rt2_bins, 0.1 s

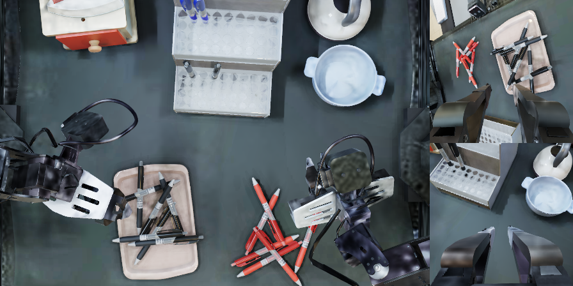R -12 -171 172, 66 22 -72, 32 -95 1, 16. L -88 149 183, -28 -47 -83, 17 83 -53, 26. Camera 1 1 852, 2 -1 -100, 1 -100 1

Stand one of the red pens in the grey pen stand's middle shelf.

0 128 128 128 128 128 128 190 125 117 124 133 131 135 144
